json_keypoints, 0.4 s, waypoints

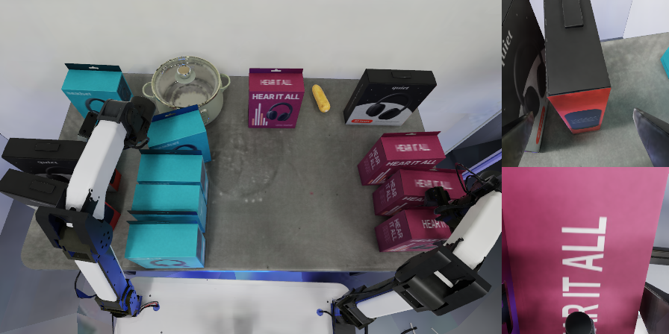R 215 -514 170, -2 1 -100, -100 -6 2, 87. L 370 386 238, 7 73 -68, 99 -11 -2, 87. Camera -9 -2 945, 44 -2 -90, 3 -100 4
{"right": {"points": [217.6, -515.0, 290.3, 269.0, -510.5, 169.4, 161.9, -517.2, 171.3]}, "left": {"points": [362.2, 297.9, 318.7, 423.4, 380.4, 236.9, 317.3, 391.8, 238.6]}}

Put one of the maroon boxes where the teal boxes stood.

{"right": {"points": [217.8, -515.6, 299.0, 244.0, -511.6, 178.4, 186.2, -514.9, 179.7]}, "left": {"points": [362.2, 297.9, 318.8, 423.8, 380.3, 236.9, 316.9, 391.9, 238.6]}}
